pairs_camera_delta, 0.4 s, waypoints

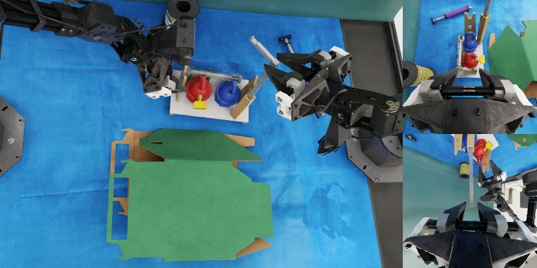R 136 -121 710, -65 -46 60, -73 59 -34, 27. L -43 -128 883, 53 28 80, -5 95 -30, 55. Camera 892, 21 -29 -93

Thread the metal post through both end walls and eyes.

R: position x=-1 y=-1 z=-3 rotation rx=+0.0 ry=+0.2 rz=+0.3 grip=-27 | L: position x=+2 y=+1 z=-3 rotation rx=+0.1 ry=+0.7 rz=+0.0 grip=-42
